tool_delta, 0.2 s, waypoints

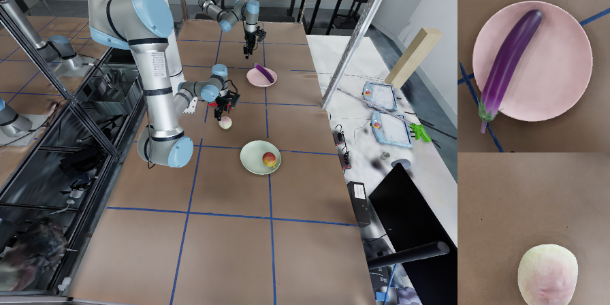R -41 912 908, 0 100 0, -41 0 -91, 87. L 140 824 1416, 0 100 0, -51 0 -86, 56. Camera 994, 0 82 57, 100 0 0

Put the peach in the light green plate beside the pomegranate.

R502500506500500500501 L499500500500500500499
